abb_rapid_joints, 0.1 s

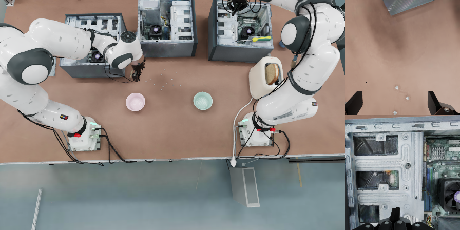R joints 0 24 11 -96 -3 120 17, 653 -407 208, 0 2 -100, -8 -100 -2, 2. L joints -20 9 -28 -142 7 150 -125, 319 174 83, 0 0 -100, 95 -31 0, 89. Camera -237 2 1144, 26 -2 -97, -3 -100 1
T_ROB_R: MoveAbsJ [0.1,23.9,11.0,-96.4,-3.1,119.9,16.9], vmax, fine, tool0;
T_ROB_R: g_MoveTo 1.8;
T_ROB_L: MoveAbsJ [-20.2,8.5,-27.8,-142.2,7.0,149.6,-124.8], vmax, fine, tool0;
T_ROB_L: g_MoveTo 88.8;

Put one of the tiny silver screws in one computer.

T_ROB_R: MoveAbsJ [-0.1,29.2,10.0,-90.2,-4.5,118.7,16.1], vmax, fine, tool0;
T_ROB_R: g_MoveTo 0.0;
T_ROB_L: MoveAbsJ [-22.9,13.6,-26.2,-140.9,12.0,152.6,-132.5], vmax, fine, tool0;
